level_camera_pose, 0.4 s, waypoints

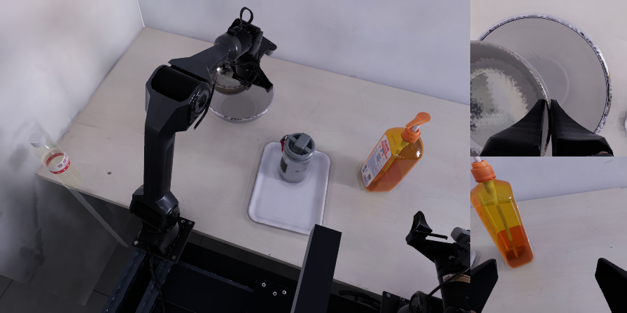R 439 680 241, 29 34 90, 93 13 -35, 100. L 36 708 680, 6 96 26, 76 13 -64, 7. Camera 851, 0 85 52, 100 0 0
R610670310529534590593513465100 L509677420506596526576513436007

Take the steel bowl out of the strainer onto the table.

L509673420508595529575514435000
